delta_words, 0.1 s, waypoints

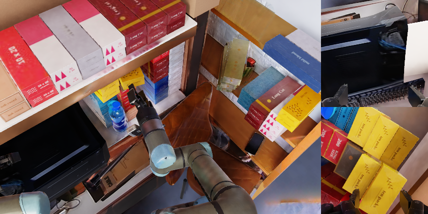R -93 836 629, -35 5 94, -50 -85 -14, 62. L -503 812 319, -22 88 42, -90 -2 -43, 88. Camera 1235, 0 84 55, 100 0 0

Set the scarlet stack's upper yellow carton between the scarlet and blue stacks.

R right 1 up 5 tipnear 7 cw 1 tipleft 26 close 1
